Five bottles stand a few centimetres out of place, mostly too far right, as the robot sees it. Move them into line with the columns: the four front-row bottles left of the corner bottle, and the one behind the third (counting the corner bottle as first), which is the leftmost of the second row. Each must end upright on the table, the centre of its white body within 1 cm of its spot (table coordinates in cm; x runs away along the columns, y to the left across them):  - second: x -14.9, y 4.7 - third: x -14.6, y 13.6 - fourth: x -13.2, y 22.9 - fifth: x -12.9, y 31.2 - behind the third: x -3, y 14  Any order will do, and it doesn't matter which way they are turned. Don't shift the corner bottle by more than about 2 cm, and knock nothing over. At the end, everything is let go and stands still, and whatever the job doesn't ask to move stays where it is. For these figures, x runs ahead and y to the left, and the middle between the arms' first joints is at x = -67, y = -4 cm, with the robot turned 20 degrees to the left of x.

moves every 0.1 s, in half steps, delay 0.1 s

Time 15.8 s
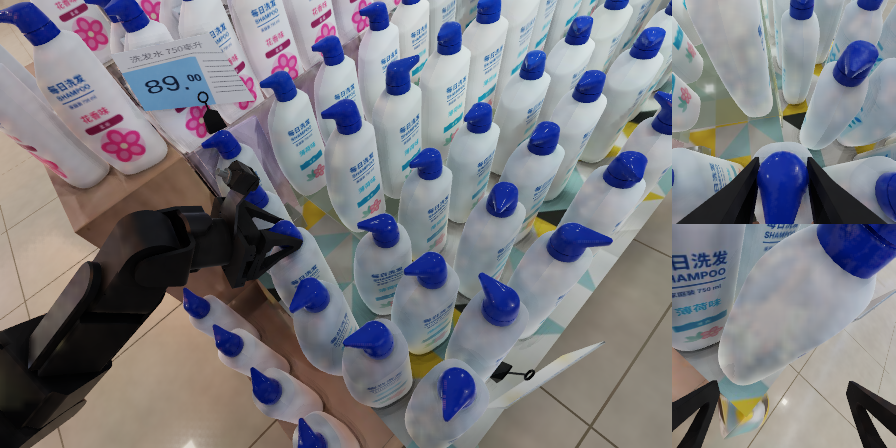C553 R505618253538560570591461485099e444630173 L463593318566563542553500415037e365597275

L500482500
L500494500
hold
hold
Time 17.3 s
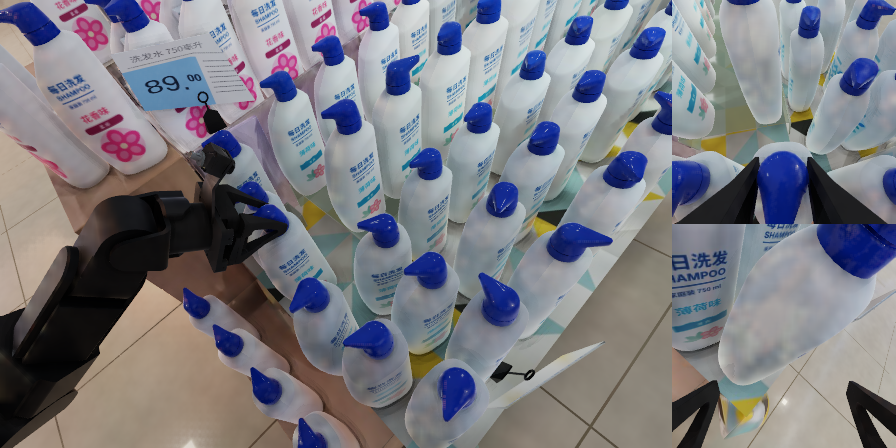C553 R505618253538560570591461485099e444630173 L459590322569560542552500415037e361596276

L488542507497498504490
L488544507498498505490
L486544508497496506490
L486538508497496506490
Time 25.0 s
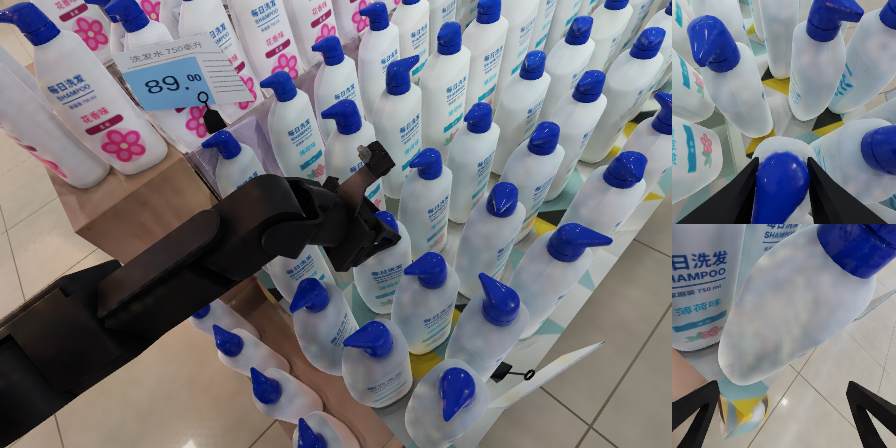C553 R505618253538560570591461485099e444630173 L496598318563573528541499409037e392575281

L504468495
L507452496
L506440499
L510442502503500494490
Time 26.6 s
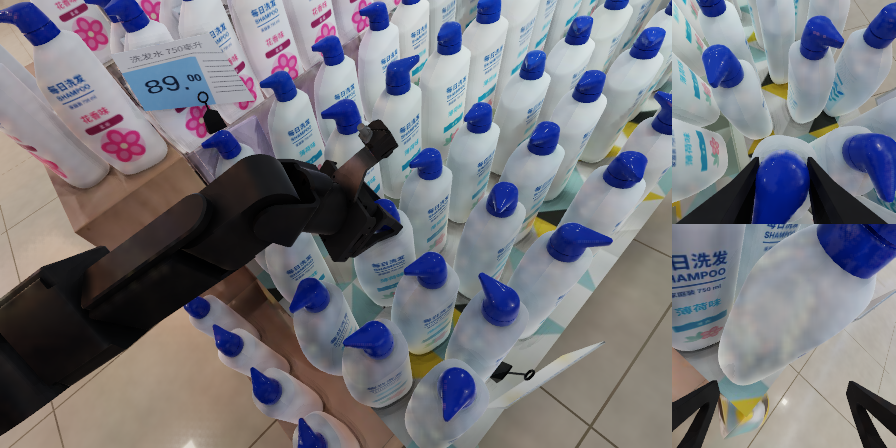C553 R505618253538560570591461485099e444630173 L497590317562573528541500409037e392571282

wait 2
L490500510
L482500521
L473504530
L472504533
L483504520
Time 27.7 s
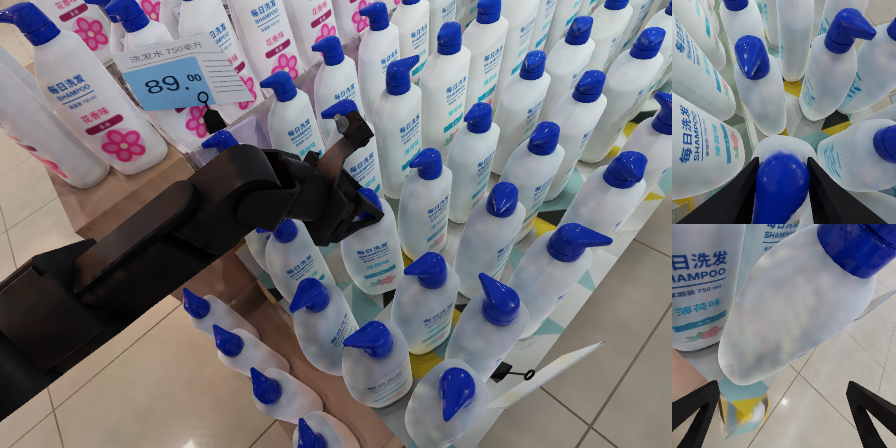C553 R505618253538560570591461485099e444630173 L492591323563572529541500409037e388571284

L496534497
L497540495
L497540495
L498538496
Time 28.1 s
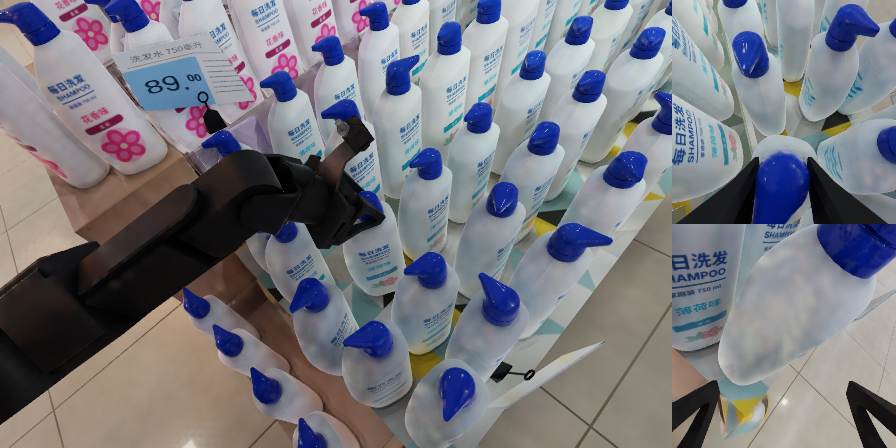C553 R505618253538560570591461485099e444630173 L492594323563572528542499409037e388572284

L498530496
L497526495
L498524492
L498524492
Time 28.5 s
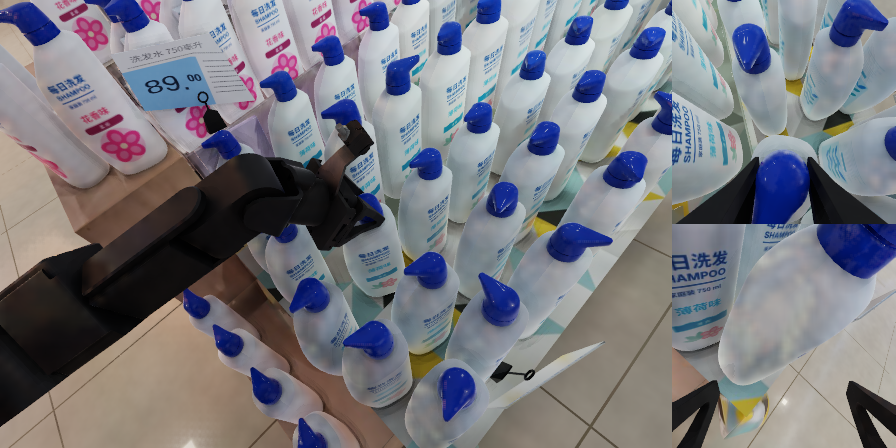C553 R505618253538560570591461485099e444630173 L492595324563572528542499409037e388572283

L498522492
L498522492
L499516494
L499508498
hold
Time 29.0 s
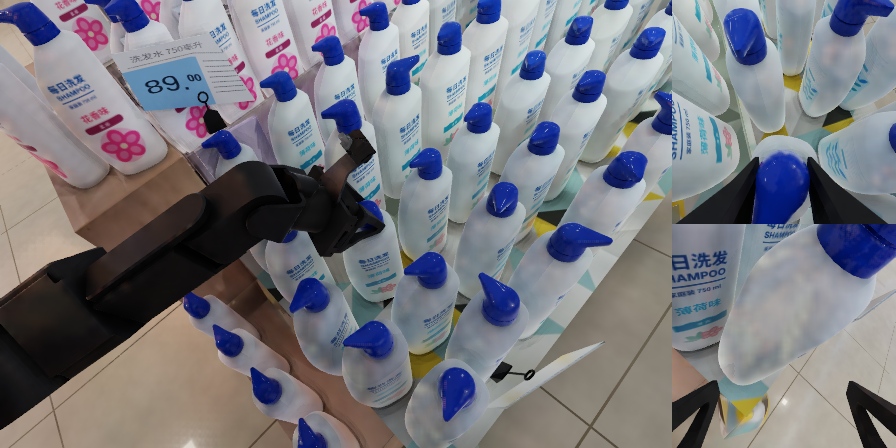C553 R505618253538560570591461485099e444630173 L491598323562573528542499409037e388573283

hold
L500502500500502500514
L500502500500502500514
L498502501500500500513
L496512500
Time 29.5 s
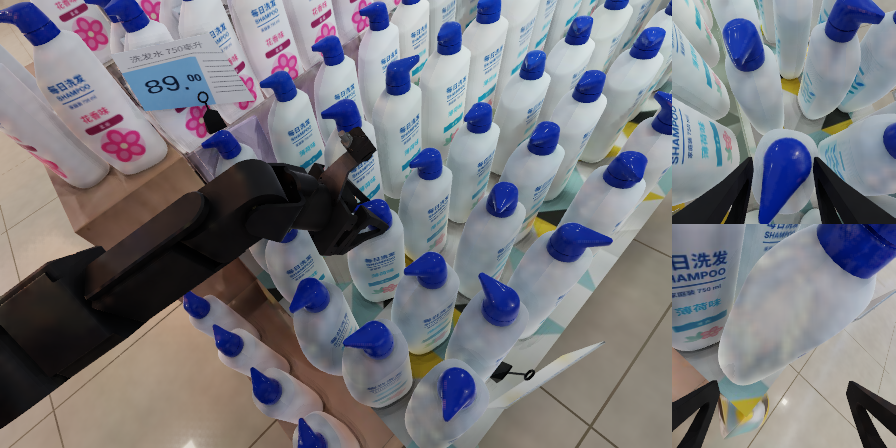C553 R505618253538560570591461485099e444630173 L492596322564572528540500408049e388573283

L496516500
L496516500
L497512499
L482486491498498501509
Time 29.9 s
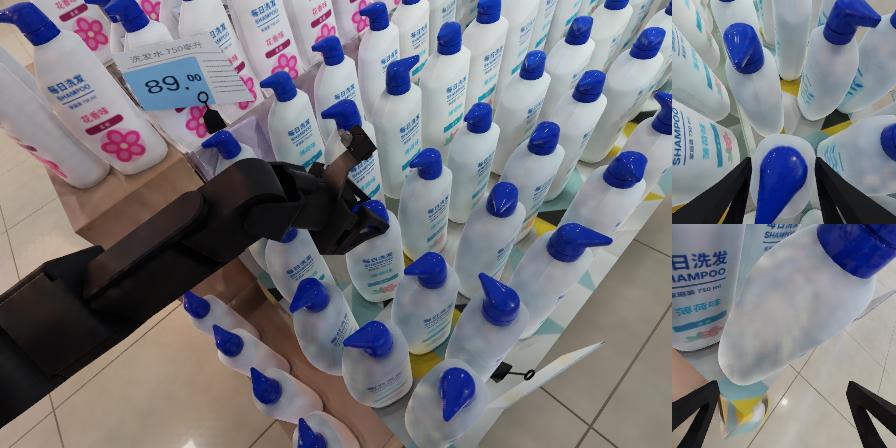C553 R505618253538560570591461485099e444630173 L492596322564572528540500408049e387573284

L465464485498498501509
L448438471503500494512
L436428464507498487508
L441450448507502487500
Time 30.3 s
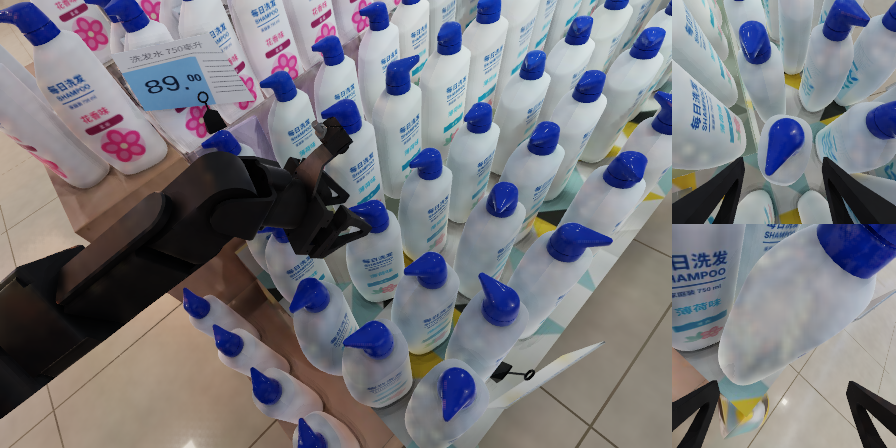C553 R505618253538560570591461485099e444630173 L483587319563571530543499410064e381576285

L451470438506502490500
L461482439504502491500
L463490438504502491500
L457496444504498491500
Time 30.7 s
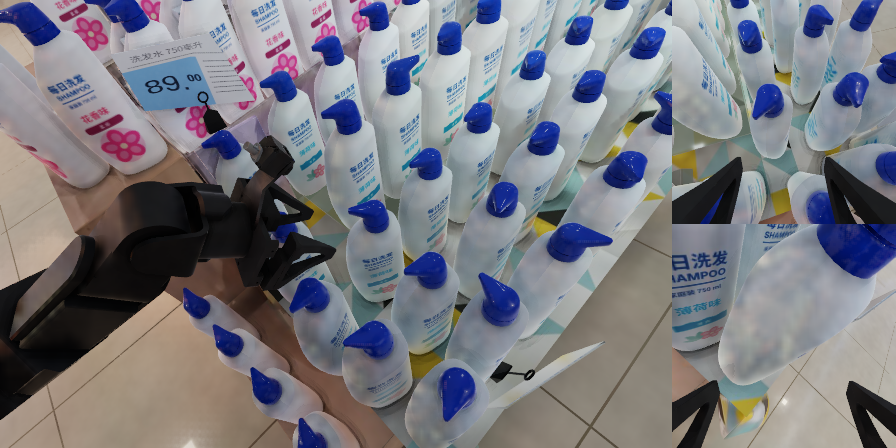C553 R505618253538560570591461485099e444630173 L474583308567567532544500410064e371583283

L461502444502500492500
L475500461502502495500
L480498470503502496500
L478500475503498496500
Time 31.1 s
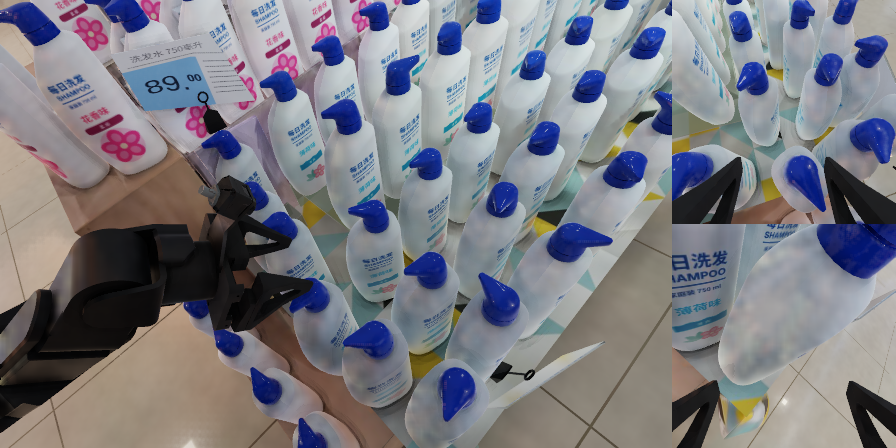C553 R505618253538560570591461485099e444630173 L469583300570564533544499410064e366588281

L476508472e474506498
L480508475501500497500e476500501
L484506479
L489504479
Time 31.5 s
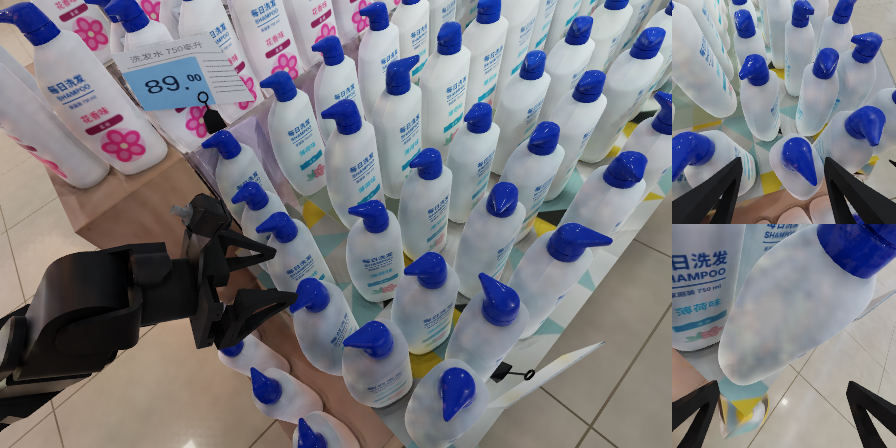C553 R505618253538560570591461485099e444630173 L465583296570562536546500411064e363589281

L491510480
L491510482500500500500
L487510484
L487510484e482494505
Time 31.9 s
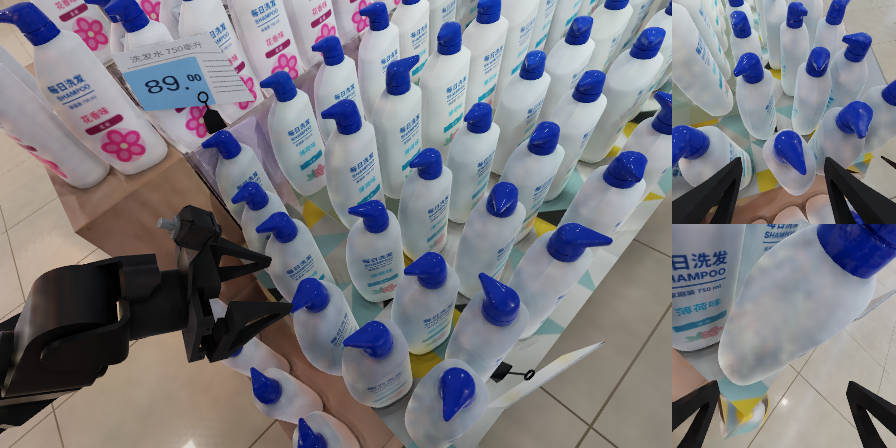C553 R505618253538560570591461485099e444630173 L464583293571561535545499411064e362590281

L491508491e485492506
L494504497
L501496497
L501496497
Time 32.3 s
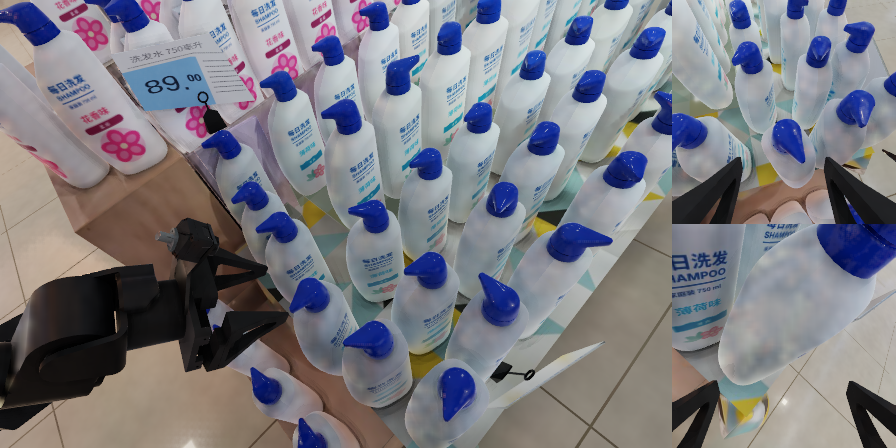C553 R505618253538560570591461485099e444630173 L463585292570562536546499411064e360590281

L501496497
L501496497
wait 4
L516522509
L534546518
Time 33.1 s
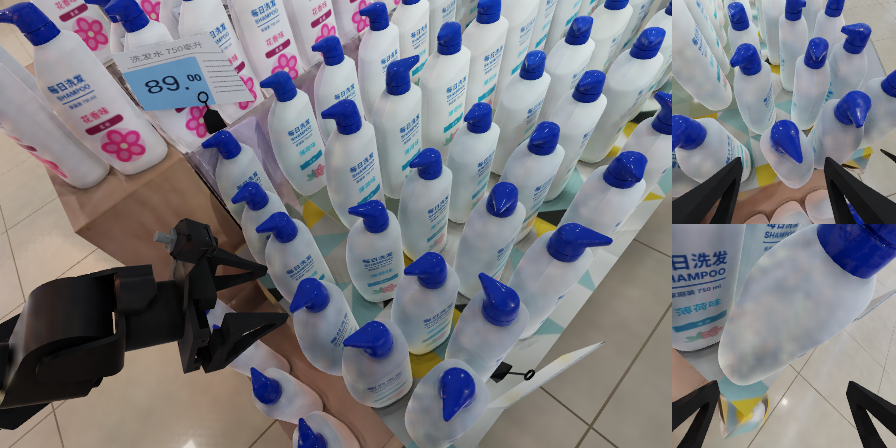C553 R505618253538560570591461485099e444630173 L464584292572560536545500411064e361590281

L532556517
L532560513495498503500
L534560509
L522554507494498506500
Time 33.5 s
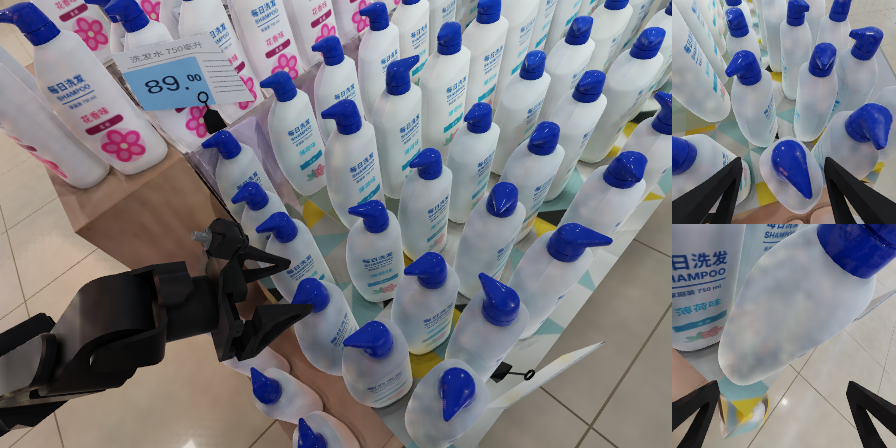C553 R505618253538560570591461485099e444630173 L470591297572558537545501411064e363591280

L515542503496498505500
L515530503
L512530498
L507528496
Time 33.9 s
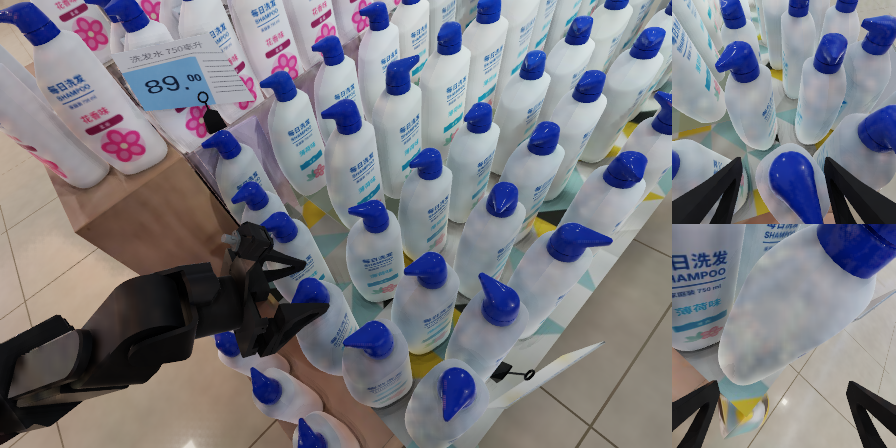C553 R505618253538560570591461485099e444630173 L472595298571559537546500411064e365592279

L506522494496500502460
L504520495496500502460
L505518493496500502460
L503518496497500504465
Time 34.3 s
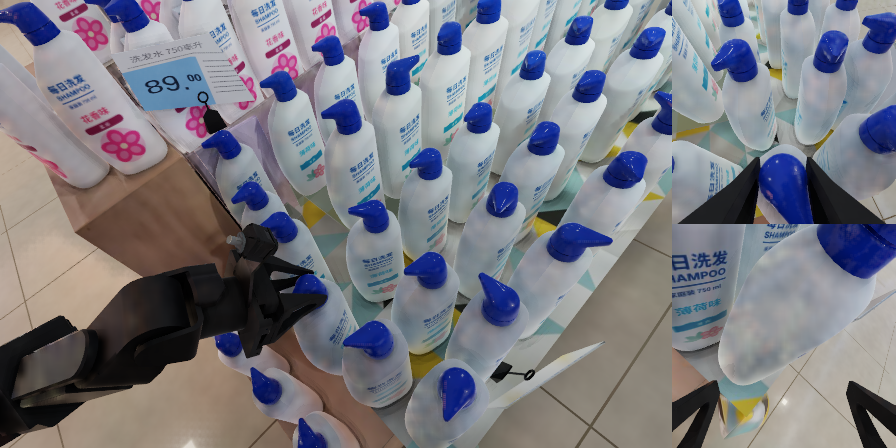C553 R505618253538560570591461485099e444630173 L472595298571559537546500411036e365592279

L503518496496500502465
L503518496496500502465
L501504497
L501488497
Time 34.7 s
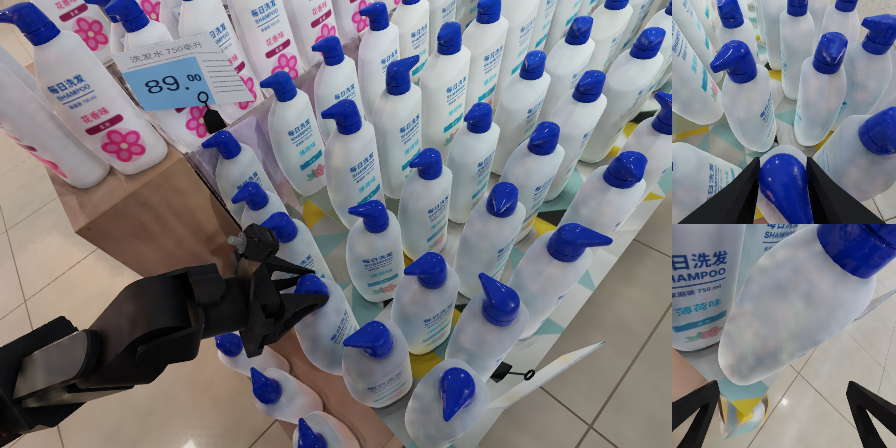C553 R505618253538560570591461485099e444630173 L473595298572559537546500411036e365592279

L501472497
L501454497
L504456498
L506462499504502495490
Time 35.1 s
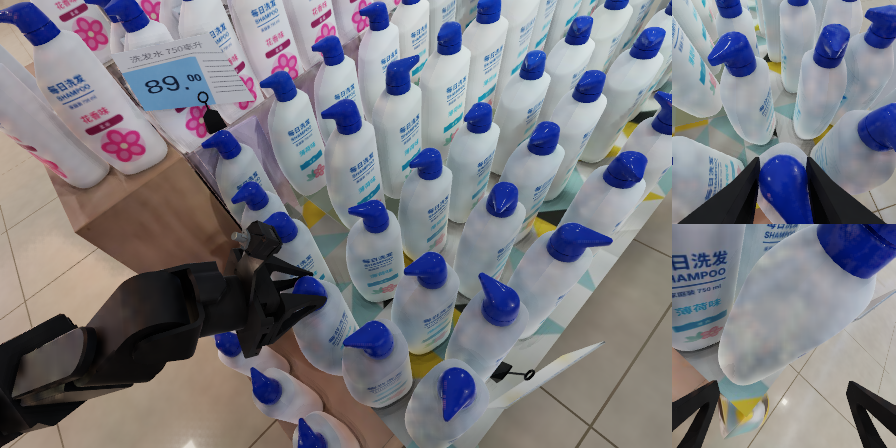C553 R505618253538560570591461485099e444630173 L472595297569564535546500411036e366591279

L507462501505502493490
L507462501505502493490
L504464500504502495490
L506464499504502495490
L506464499505502493490
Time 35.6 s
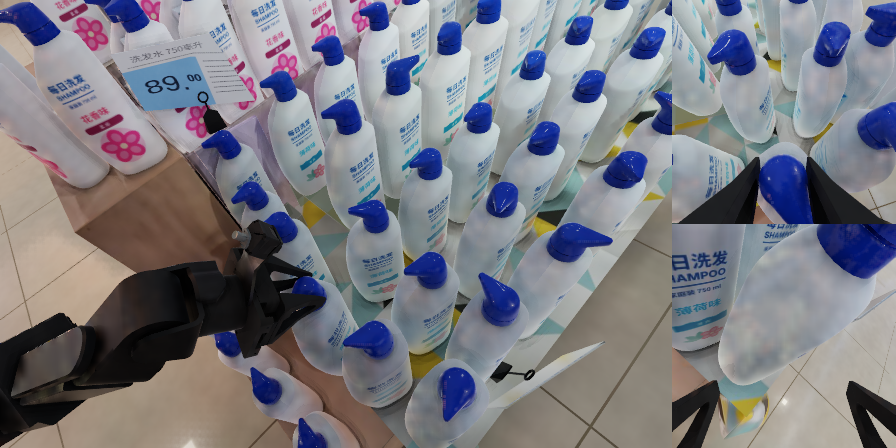C553 R505618253538560570591461485099e444630173 L472595297568565535546500411036e367591280

L505466502505502493490
L504470500503502494490
L502478499
L501488502
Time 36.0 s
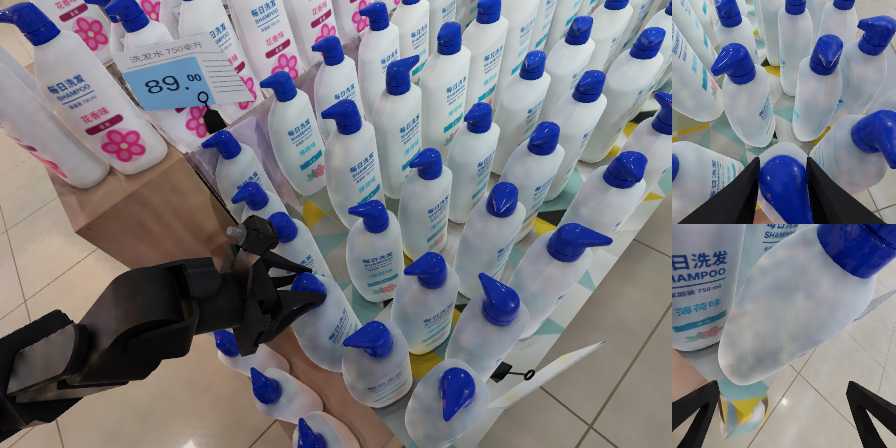C553 R505618253538560570591461485099e444630173 L472591297570562535545500411036e367590280

L501494502
L501496502
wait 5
L494500514
L488500529
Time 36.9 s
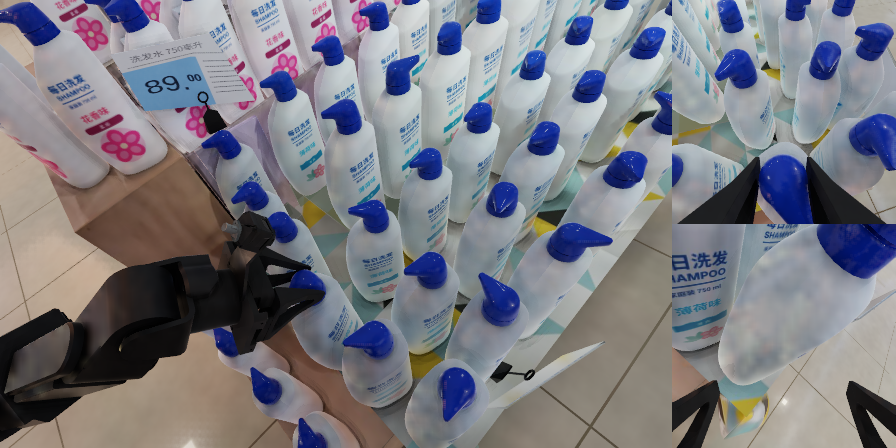C553 R505618253538560570591461485099e444630173 L473590297571561534544499410036e366589280

L480504543
L474512550500494504490
L474516545500494504490
L482514530500494504490
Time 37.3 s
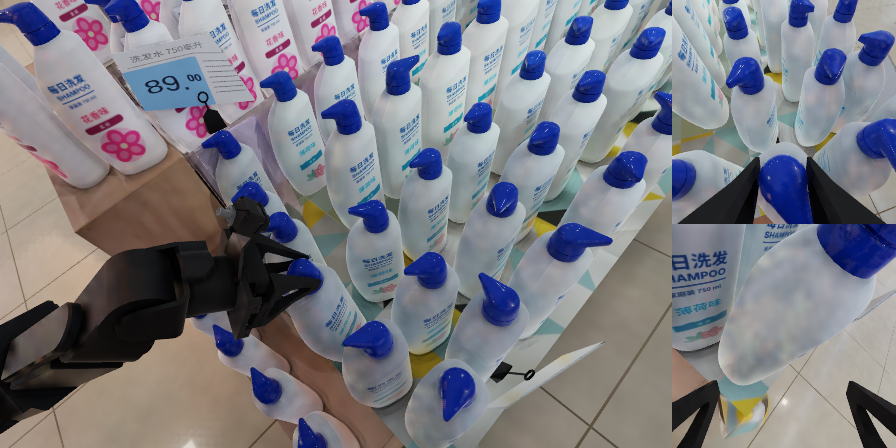C553 R505618253538560570591461485099e444630173 L471590302572561535544499410036e365588281

L486516521
L491518514
L491520516
L490528515
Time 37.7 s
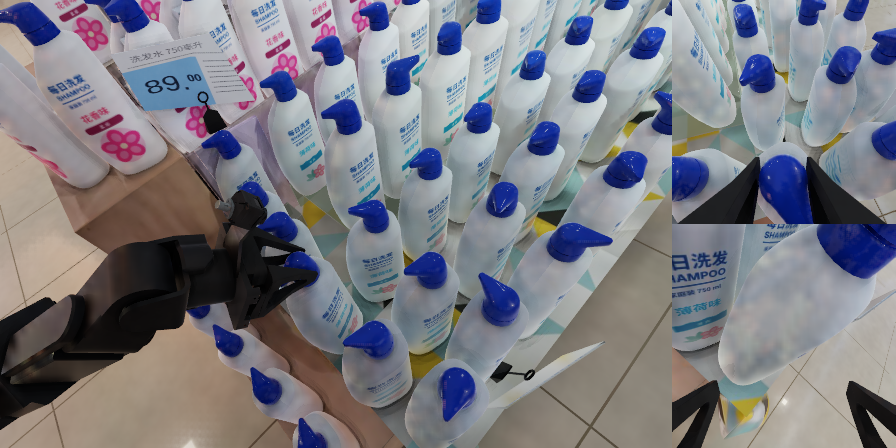C553 R505618253538560570591461485099e444630173 L471590304571560535545500411036e364588281

L489532513
L487536509
L486536508
L488532507498498505490
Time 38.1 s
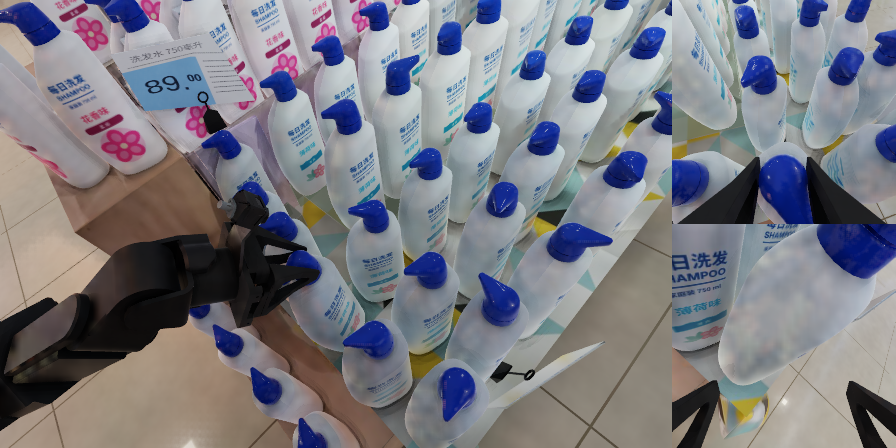C553 R505618253538560570591461485099e444630173 L471591304572560536545499411036e363588281

L488528507
L488526507
L489528506497498506490
L488528507498498505490
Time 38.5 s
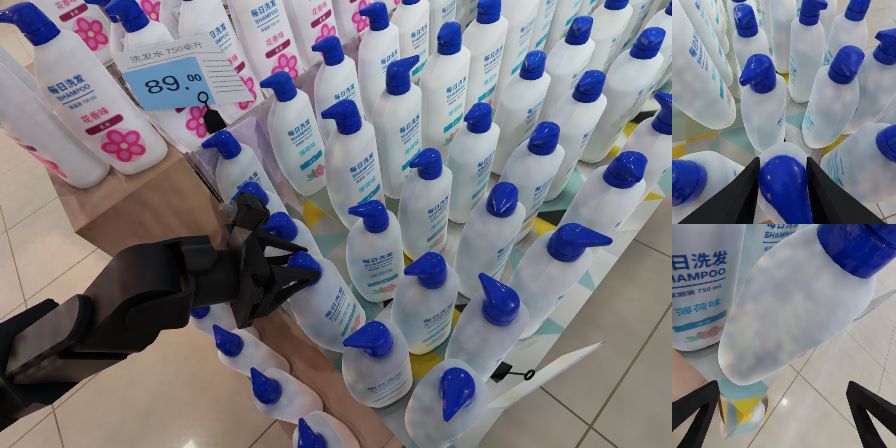C553 R505618253538560570591461485099e444630173 L471592304572560536545499411036e363589281

L489524506
L494516501
L500504500
hold
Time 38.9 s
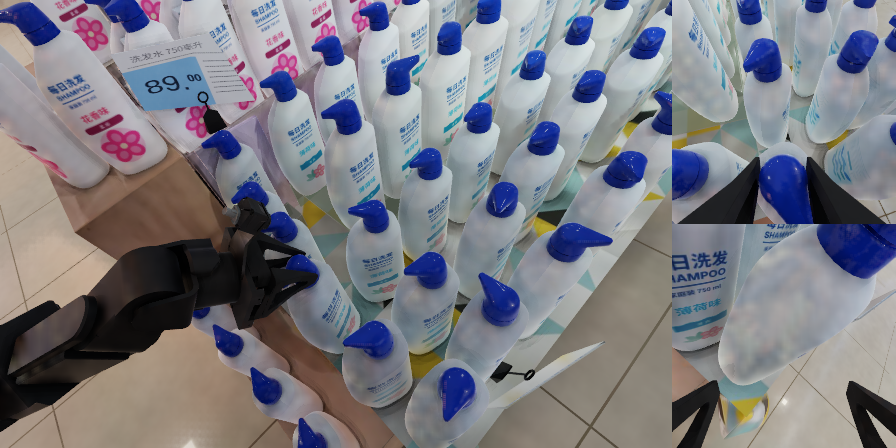C553 R505618253538560570591461485099e444630173 L469595305570561536546500411036e362589281

hold
L500502500498500501515
L500502500498500501515
L498502501500500500514
L497506499
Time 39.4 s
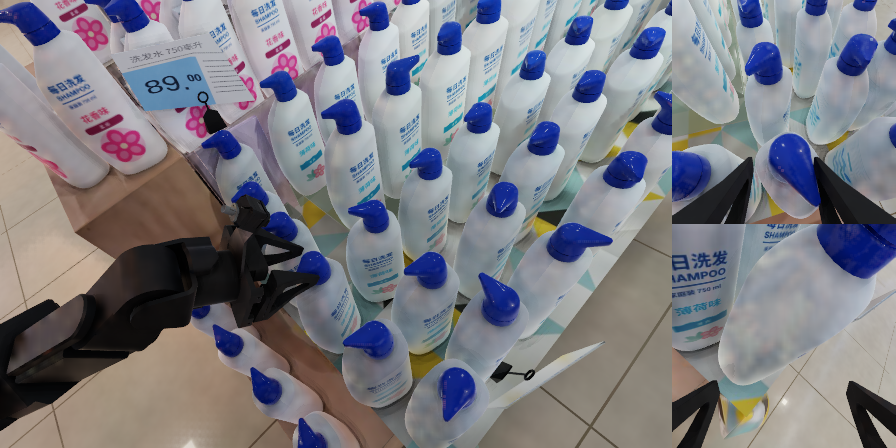C553 R505618253538560570591461485099e444630173 L470593305571560536545500411049e362589281

L499510498
L499510498
L497508499
L482484491498498501509
L466460482498500501509
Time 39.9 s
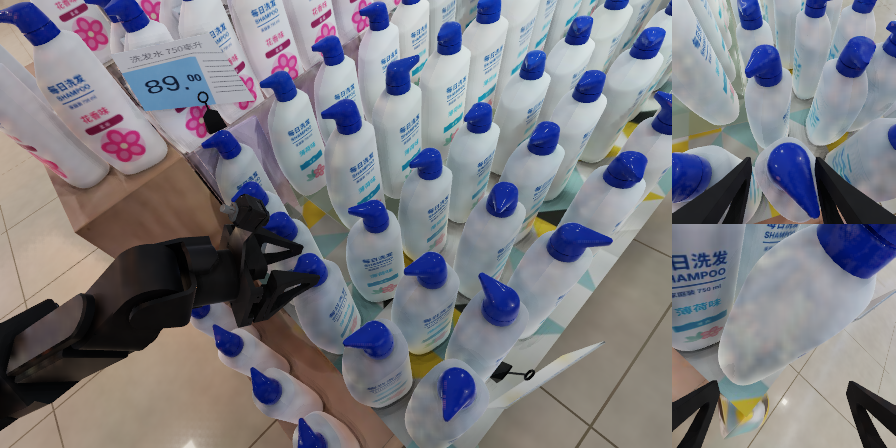C553 R505618253538560570591461485099e444630173 L469593305570562536546499411053e361589281

L459438465504504498512
L457434457504506498508
L497450443503508496500
L532468440503508494500
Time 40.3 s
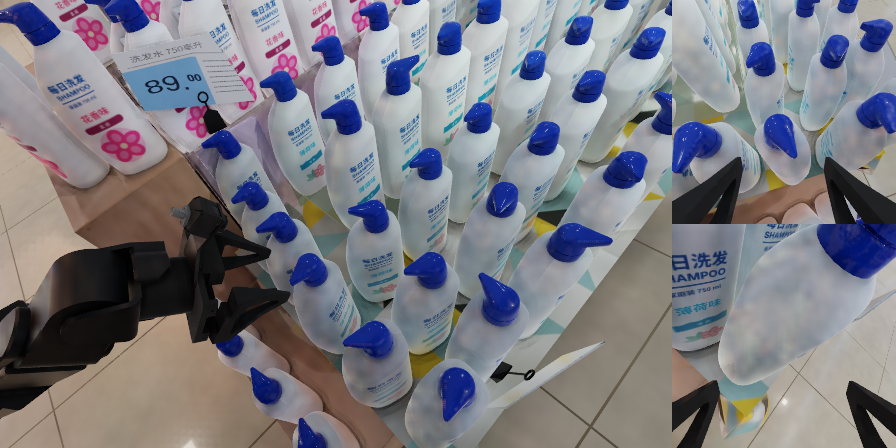C553 R505618253538560570591461485099e444630173 L462584297571562534544499410064e359588282

L541488444501508497500
L548500441500510500500
L547502452503508501500
L547504457501506502500
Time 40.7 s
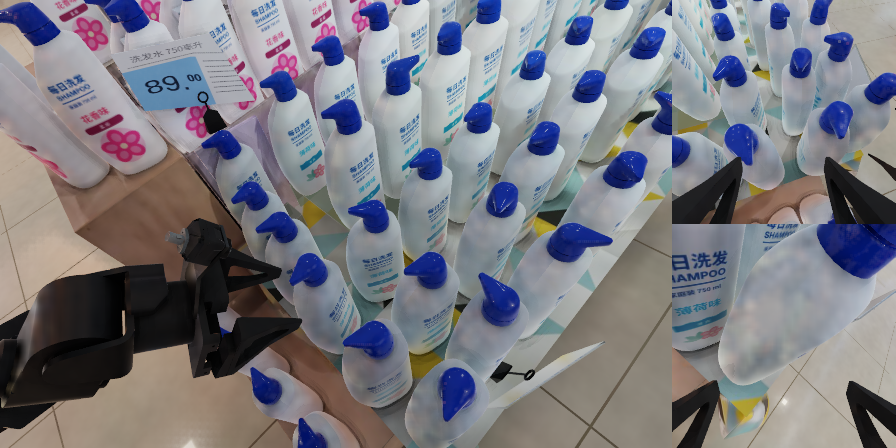C553 R505618253538560570591461485099e444630173 L470583287573561531539499408064e366589281

L532502474
L525506482501502502500
L522508486e519484506
L526506481501504502500e522482507
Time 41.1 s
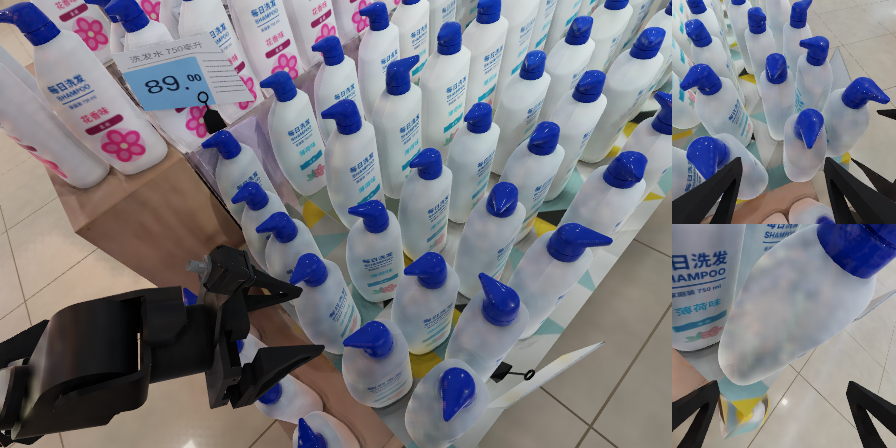C553 R505618253538560570591461485099e444630173 L475583283574561530539499408064e371589280

L525502482
L520504487
L518506486
L516506487
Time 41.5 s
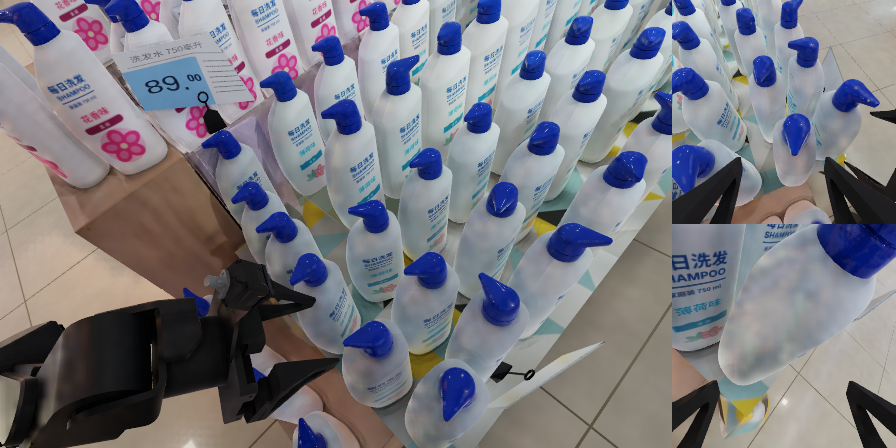C553 R505618253538560570591461485099e444630173 L478583279574561528536499407064e374587280

L517506489
L518506491501502502500
L512504493e510486506
L508502498e504486507
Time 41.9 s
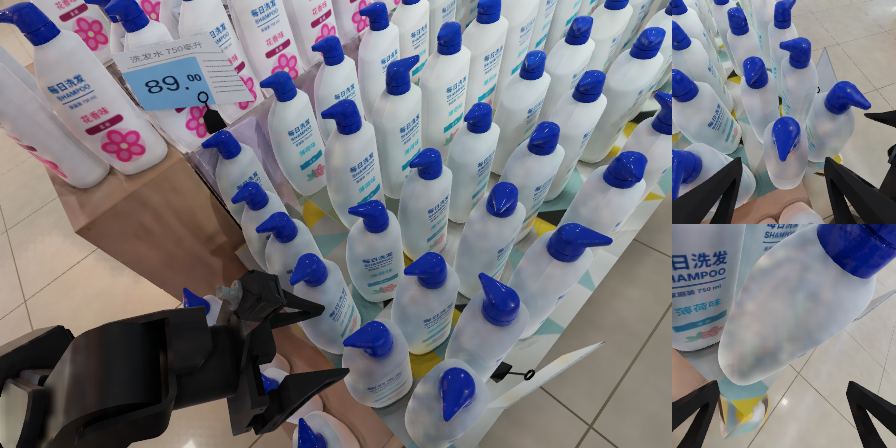C553 R505618253538560570591461485099e444630173 L480584278574561528536499407064e376587280

L503502501
L503504501
L503504501
L501506502
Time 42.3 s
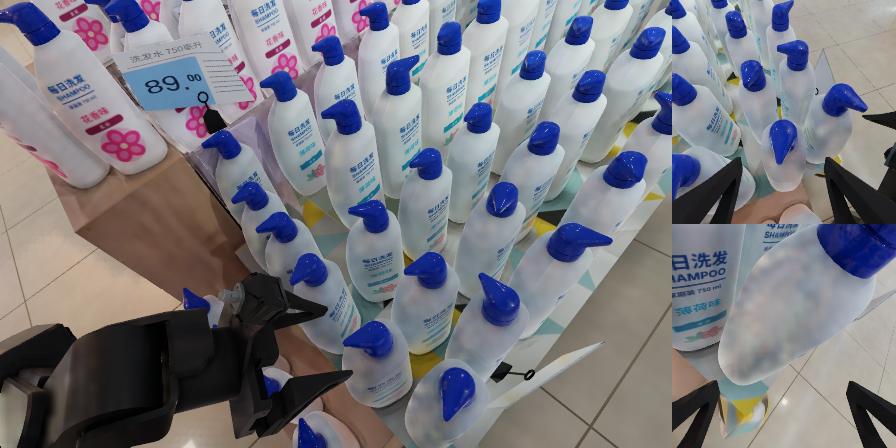C553 R505618253538560570591461485099e444630173 L480584277574561528536499407064e377586280

L502504504
hold
hold
hold
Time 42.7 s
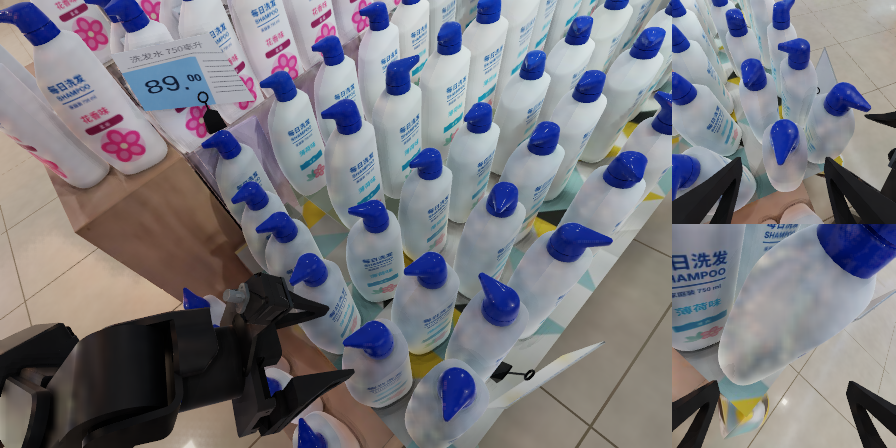C553 R505618253538560570591461485099e444630173 L481584278574561528536500407064e377586280

hold
L517522507
L536546513
L534552509
L533556503
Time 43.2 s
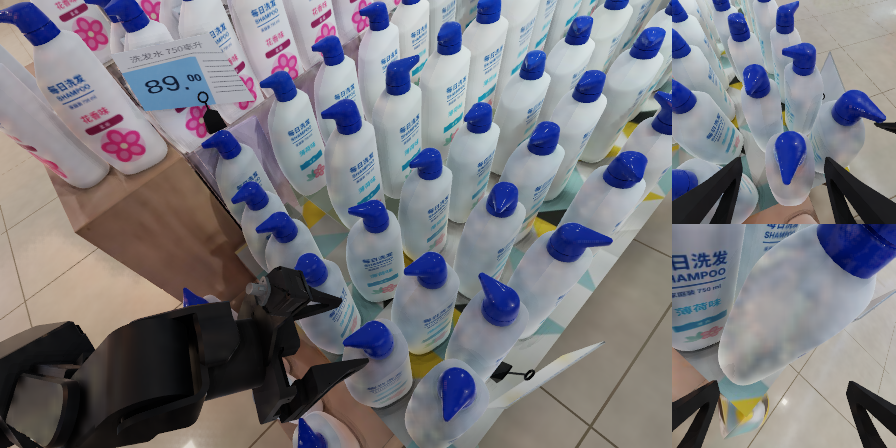C553 R505618253538560570591461485099e444630173 L486588281574560530537501407064e379586280

L531556504
L520548503
L512536498
L512526496
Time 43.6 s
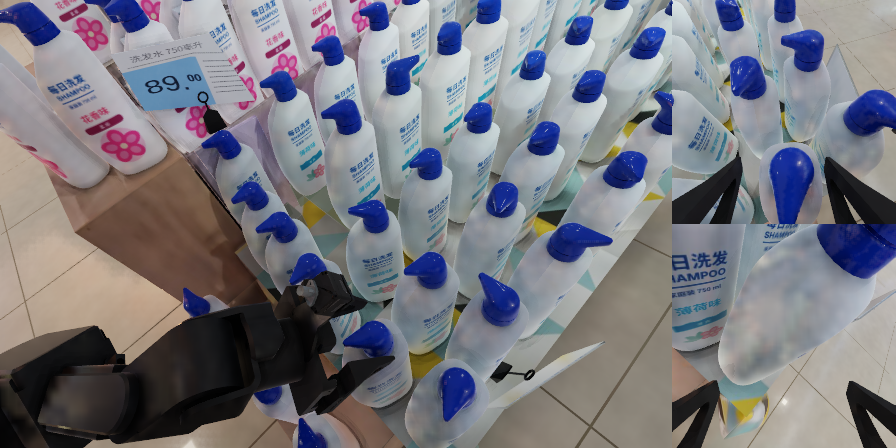C553 R505618253538560570591461485099e444630173 L490594283574560530537501407064e381588278

L509522491
L506520490
L503516489496502500460
L502514487496502500460
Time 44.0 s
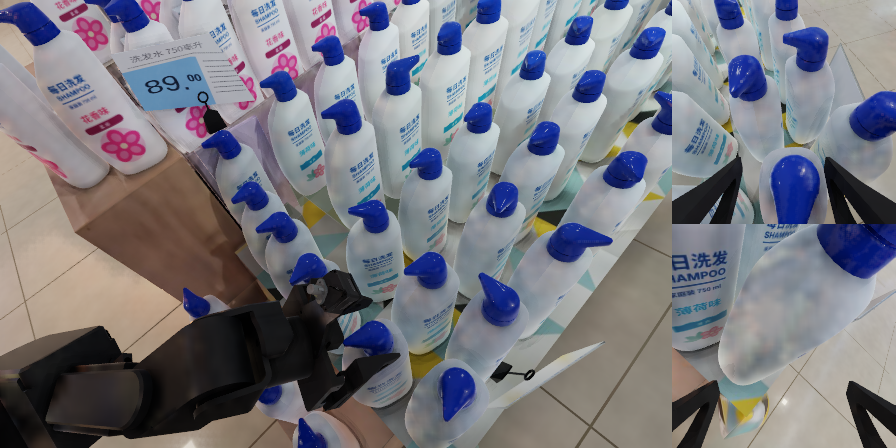C553 R505618253538560570591461485099e444630173 L491596284574560530537501407049e382588278

L501512488498502501460
L500512491498500501464
L500512491498500501464
L500512491498502501464
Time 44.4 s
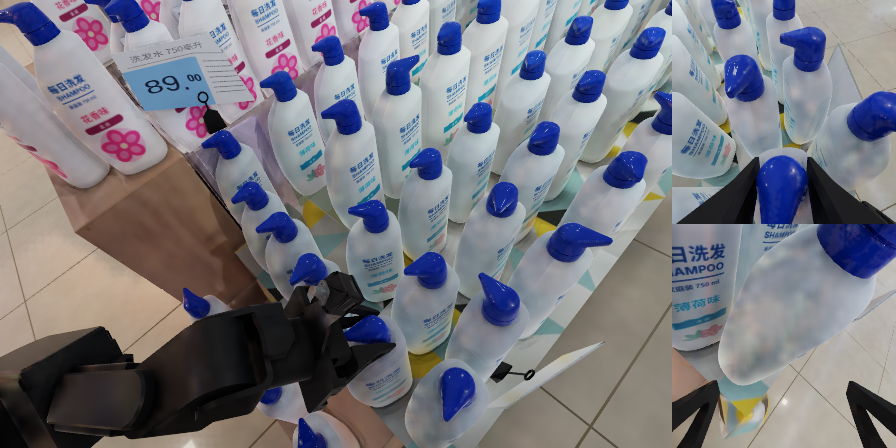C553 R505618253538560570591461485099e444630173 L491596283575560529536500407036e382588277

L500496491
L499482494
L499466494
L501450497
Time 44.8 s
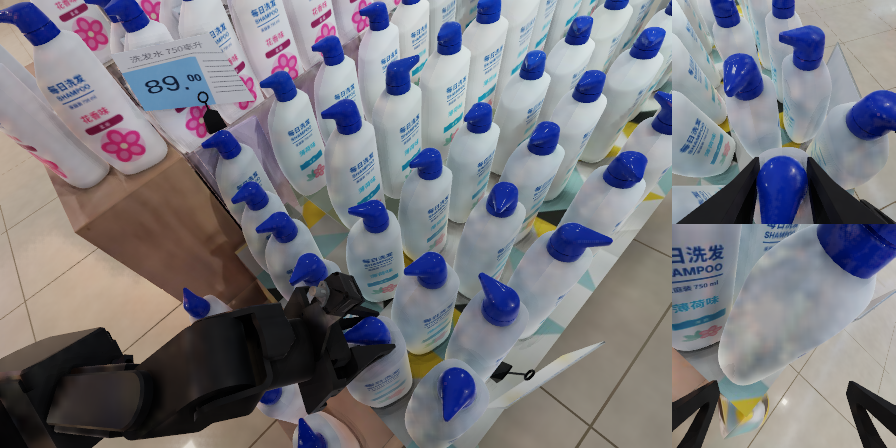C553 R505618253538560570591461485099e444630173 L491596282573562529536500407037e382588277

L504454500
L507456501503500494490e508490502
L508458502505500493490
L510458502504502491490
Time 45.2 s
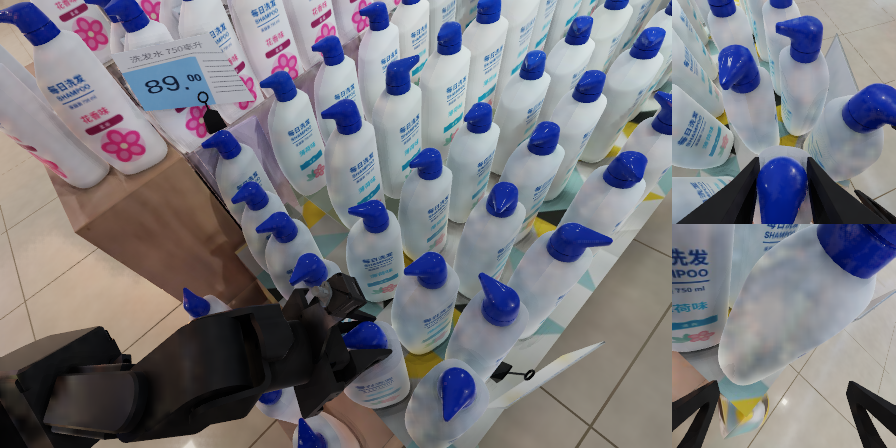C553 R505618253538560570591461485099e444630173 L490596281571565527536499407037e383588277

L508458502504502491490
L507458505504500491490
L506462503502500492490
L506466499503502494490
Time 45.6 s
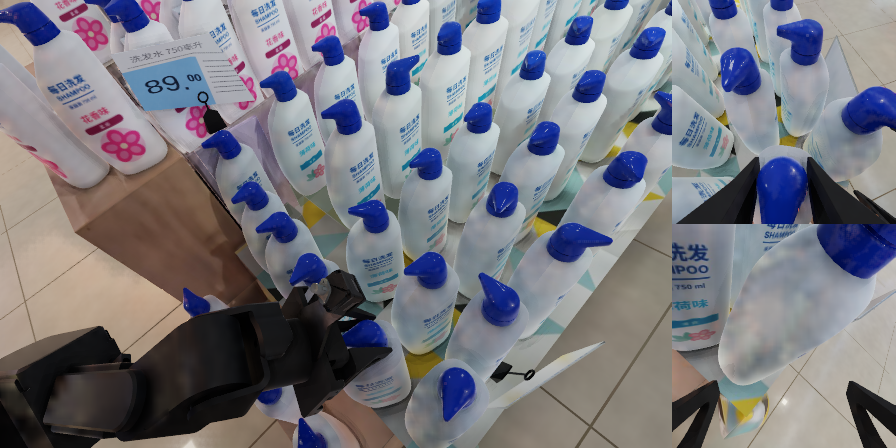C553 R505618253538560570591461485099e444630173 L490595282572564527537499407037e383588277

L506470499503502494490
L504480500
L500492500
hold
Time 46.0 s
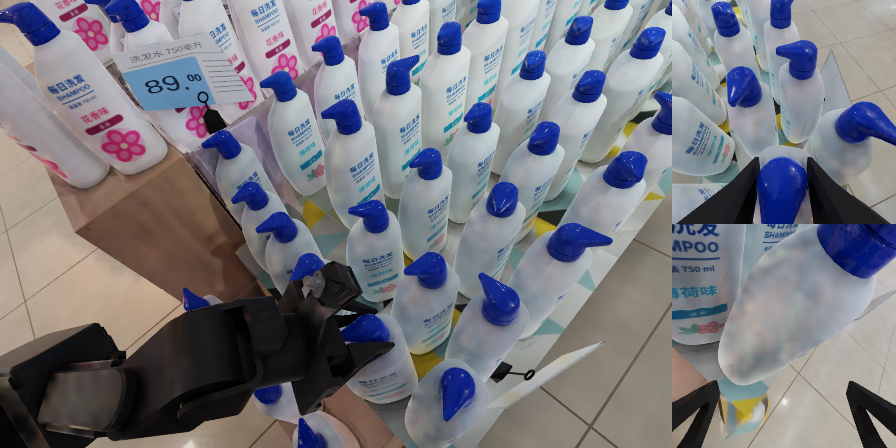C553 R505618253538560570591461485099e444630173 L491591282574562528536499407037e384587278

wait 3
L488502511
L476502519
L468502526
L469508530
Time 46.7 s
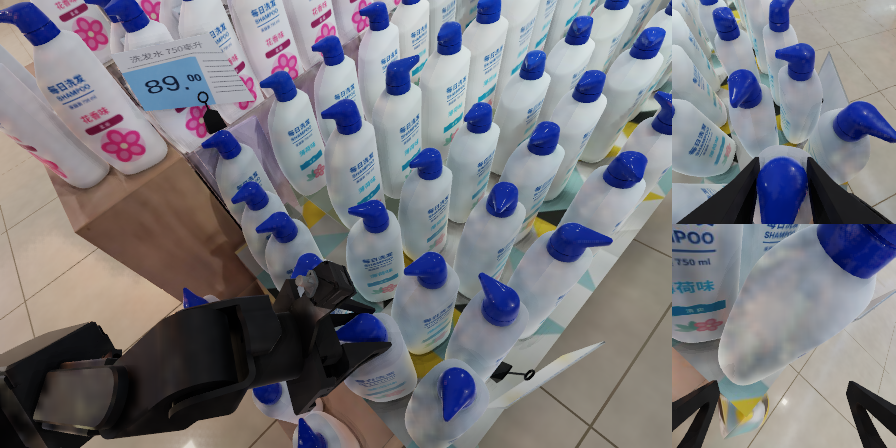C553 R505618253538560570591461485099e444630173 L489589283574561528535500406037e382587279

L474512523
L484516513
L490520503
L490524503
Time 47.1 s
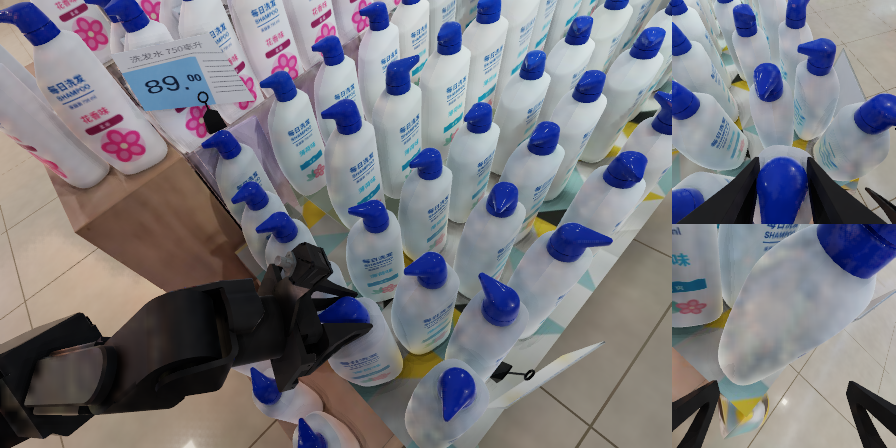C553 R505618253538560570591461485099e444630173 L486590287574560529536500407037e378587280

L488530504
L491530505
L491530505
L491528505
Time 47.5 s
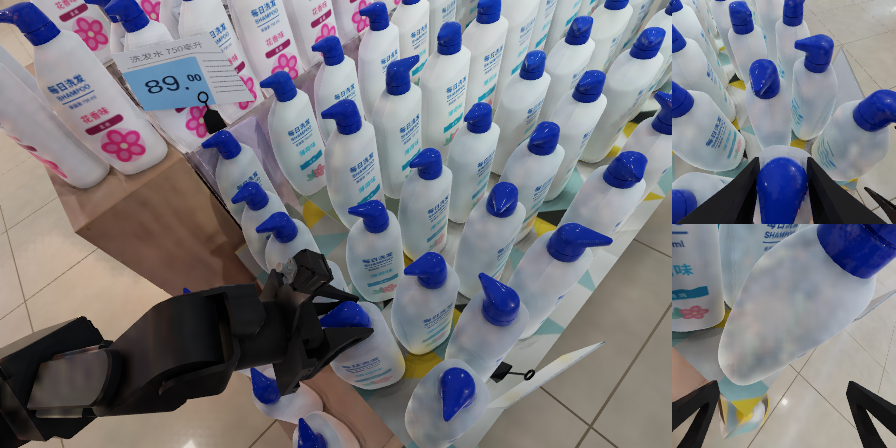C553 R505618253538560570591461485099e444630173 L486592286575560528535500406036e377588279

L491524505
L492522506
L493522504
L494522506
L493522504
L494518506
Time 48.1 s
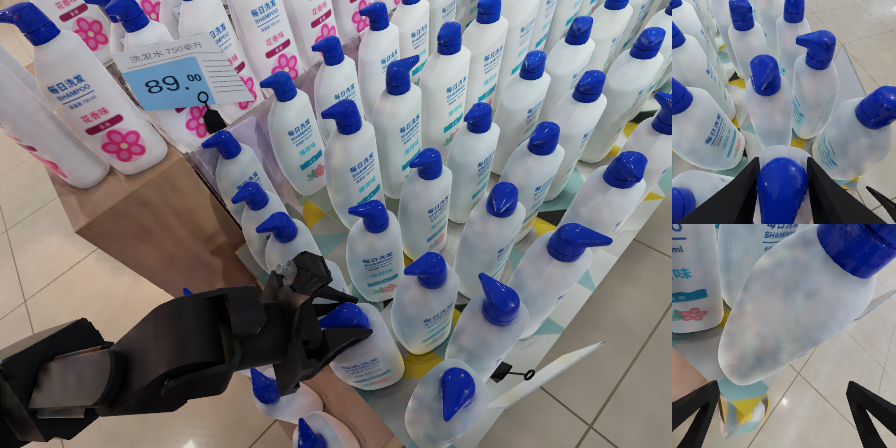C553 R505618253538560570591461485099e444630173 L486593286575560528536499407036e377588279

L496512505
L497508504
L500504500
hold
